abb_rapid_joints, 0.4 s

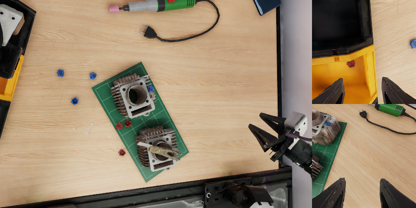R joints -11 54 50 -48 -36 -37, 255 -253 220, 60 48 -64, 63 -78 1, 41. L joints 9 117 101 -67 5 28, 418 350 119, 13 -6 -99, -36 -93 1, 42. Camera 306 207 714, 0 -33 -94, -2 -94 33
T_ROB_R: MoveAbsJ [-10.7,53.9,49.8,-48.3,-35.7,-37.5], vmax, fine, tool0;
T_ROB_R: g_MoveTo 41.2;
T_ROB_L: MoveAbsJ [8.8,117.1,101.0,-67.2,4.8,28.5], vmax, fine, tool0;
T_ROB_L: g_MoveTo 42.1;

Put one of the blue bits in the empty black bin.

T_ROB_R: g_MoveTo 42.2;
T_ROB_L: MoveAbsJ [-1.6,117.0,101.5,-72.1,1.6,15.3], vmax, fine, tool0;
